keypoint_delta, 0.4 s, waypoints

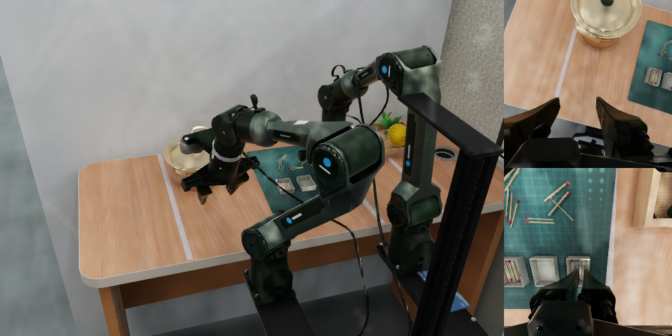R 198 711 1067, 0 100 -2, 97 0 22, 5. L -75 622 869, -20 92 33, 85 0 52, 60. Camera 734, 0 54 84, 100 0 0

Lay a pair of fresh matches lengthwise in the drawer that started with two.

R491479511502501505494501498 L500500500504500502496500498
